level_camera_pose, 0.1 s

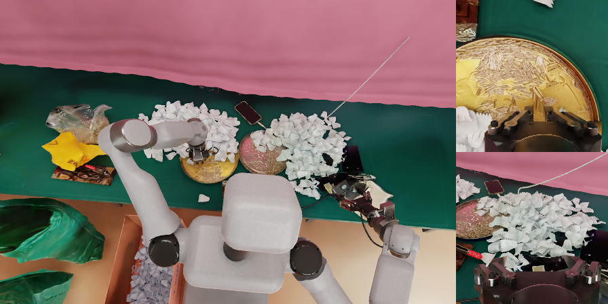R 510 1055 376, -25 58 78, 95 -1 31, 88. L -111 1213 564, -1 100 0, -99 -1 -15, 13. Camera 1236, 2 89 46, 100 -2 0
R627764344475558578595499531088 L472803391499600500401499485013

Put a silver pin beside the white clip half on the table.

L472804391499600500401499485011
